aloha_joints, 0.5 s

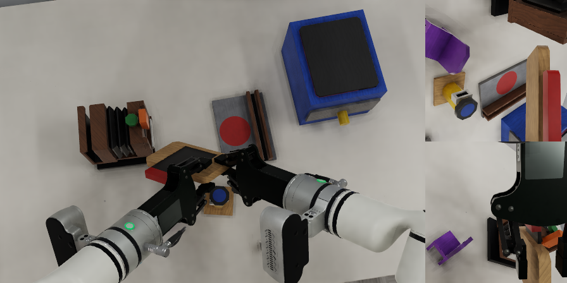R joints 15 93 -139 -113 -160 -35 147, 332 -18 154, 51 61 -61, 77 0 64, 11. L joints 5 -116 118 122 148 60 -289, 314 16 176, 51 -60 -61, 77 1 64, 33. Camera 168 24 921, 26 -4 -97, -14 -99 0
[0.079, -2.021, 2.058, 2.128, 2.585, 1.045, -5.039, 0.56, 0.270, 1.617, -2.422, -1.974, -2.796, -0.609, 2.571, 0.18]

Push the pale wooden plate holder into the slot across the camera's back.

[0.055, -1.987, 2.093, 2.130, 2.604, 1.017, -5.094, 0.00, 0.269, 1.618, -2.421, -1.975, -2.796, -0.611, 2.570, 0.00]
